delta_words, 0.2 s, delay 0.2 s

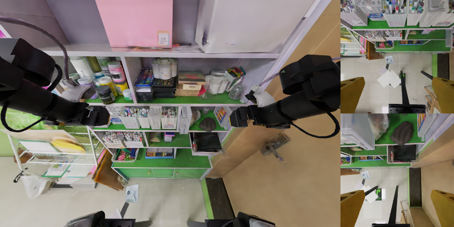R 296 267 246, -1 88 47, 100 2 -1, 94. L -279 246 231, -1 89 46, 100 0 1, 94. Camera 610, 1 67 74, 100 -1 0

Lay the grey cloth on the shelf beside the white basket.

R left 13 down 47 away 21 tipaway 6 cw 4 tipright 1
